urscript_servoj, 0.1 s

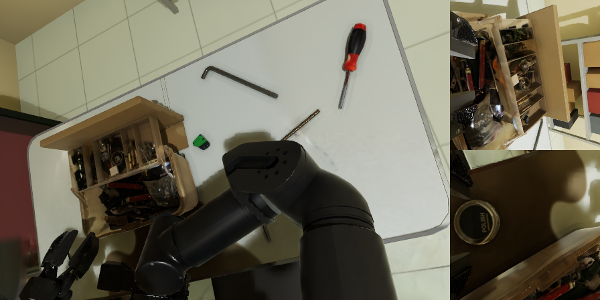R joints 120 -174 -79 -111 -103 41 -63, 172 188 43, 19 43 -88, 92 -40 0, 71. L joints -88 141 -126 -152 55 11 -1, 271 324 195, 78 -24 -57, -29 -96 0, 45. Camera 230 -273 727, 22 34 -92, -23 -89 -38
servoj([2.0986, -3.0352, -1.3783, -1.9365, -1.8019, 0.7095, -1.0917]) # right
rq_move(34) # right
servoj([-1.5337, 2.4550, -2.2007, -2.6558, 0.9600, 0.2004, -0.0114]) # left
rq_move(117) # left

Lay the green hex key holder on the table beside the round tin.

servoj([2.1061, -2.8422, -1.4005, -2.1158, -1.7441, 0.7382, -1.0794]) # right
rq_move(58) # right
rq_move(114) # left
